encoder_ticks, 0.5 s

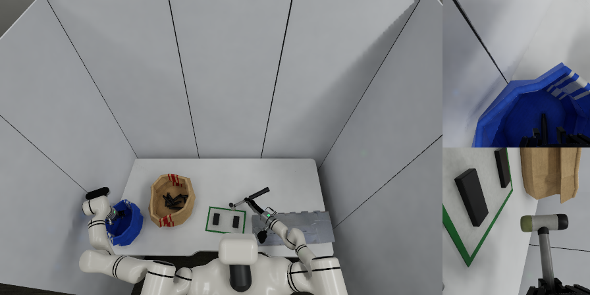R joints 8 119 -117 -50 -30 -26 -54, 425 -69 103, 74 58 -35, 22 29 93, 13. L joints -16 -68 85 56 117 78 -181, 324 576 175, 17 11 -98, 37 -93 -4, 26. Camera -104 41 1459, 54 1 -84, -2 -100 -3
2144,3397,714,1476,1703,1755,1429,13,1862,1276,3018,2681,3385,2931,-14,26

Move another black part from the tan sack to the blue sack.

2144,3397,714,1476,1703,1755,1429,0,1753,1246,3030,2780,3421,3060,-428,26
